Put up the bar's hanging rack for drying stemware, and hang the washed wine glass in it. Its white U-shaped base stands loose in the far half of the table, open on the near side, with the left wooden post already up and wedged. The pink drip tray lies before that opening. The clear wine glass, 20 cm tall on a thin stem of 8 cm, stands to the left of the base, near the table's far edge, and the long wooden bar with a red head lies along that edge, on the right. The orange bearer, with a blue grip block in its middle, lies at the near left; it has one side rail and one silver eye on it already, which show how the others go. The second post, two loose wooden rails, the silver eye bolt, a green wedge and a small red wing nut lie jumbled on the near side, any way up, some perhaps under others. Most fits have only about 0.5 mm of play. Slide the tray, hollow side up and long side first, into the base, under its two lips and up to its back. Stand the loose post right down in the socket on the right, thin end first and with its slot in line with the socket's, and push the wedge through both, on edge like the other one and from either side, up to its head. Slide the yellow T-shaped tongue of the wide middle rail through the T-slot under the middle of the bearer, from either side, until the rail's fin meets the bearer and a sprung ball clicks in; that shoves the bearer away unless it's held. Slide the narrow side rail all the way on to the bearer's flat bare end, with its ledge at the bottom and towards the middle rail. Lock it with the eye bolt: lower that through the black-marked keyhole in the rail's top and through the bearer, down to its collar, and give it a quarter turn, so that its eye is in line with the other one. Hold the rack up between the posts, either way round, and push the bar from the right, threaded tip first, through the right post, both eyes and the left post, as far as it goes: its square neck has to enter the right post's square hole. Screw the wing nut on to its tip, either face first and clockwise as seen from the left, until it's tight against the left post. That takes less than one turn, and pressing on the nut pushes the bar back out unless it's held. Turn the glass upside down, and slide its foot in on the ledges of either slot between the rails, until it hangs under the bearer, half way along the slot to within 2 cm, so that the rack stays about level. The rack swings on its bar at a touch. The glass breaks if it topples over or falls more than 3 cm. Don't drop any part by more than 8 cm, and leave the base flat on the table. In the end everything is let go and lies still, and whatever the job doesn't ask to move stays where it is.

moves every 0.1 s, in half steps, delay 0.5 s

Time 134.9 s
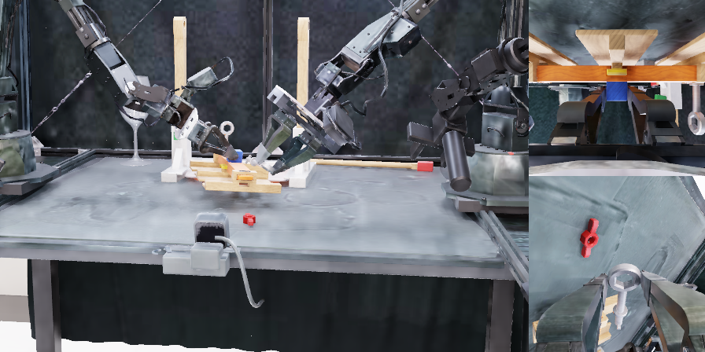C511 R501556559435575488433436463026 L489563611583551520478497598024

R499470516458524513490
R499470516458522513490
R497470515456522512490
R498470518459520511490
R498472518459518511490
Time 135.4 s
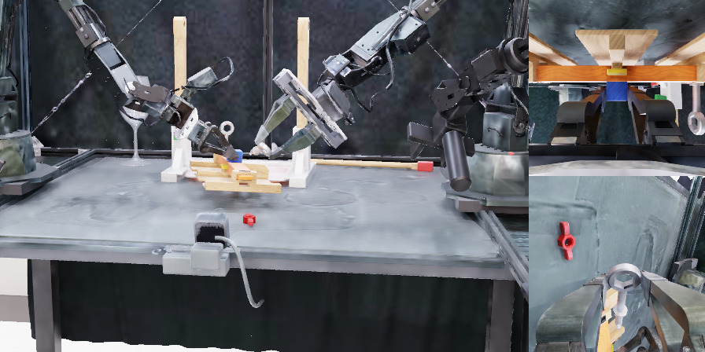C511 R500549562425563480436423494026 L489563611583551520478497598024

R498472518457518510490
R498474521457518510490
R498474521457516510490
R497472522456516512490
R495476526456516509490
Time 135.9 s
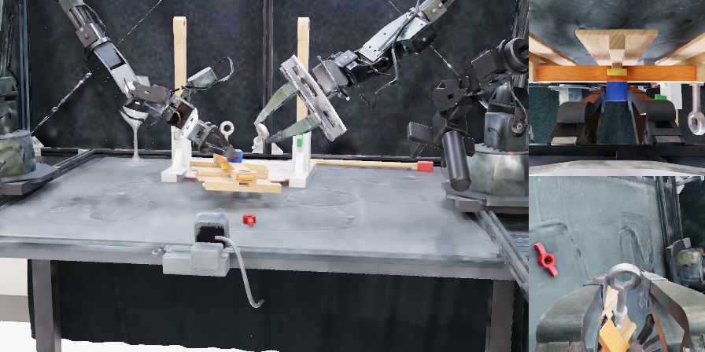C511 R499541565417549475445421529026 L489563611583551520478497598024

R496476528456516509490
R496482531455516506490
R495488533455514506490
R494498537456514504490
R493510539456514502490
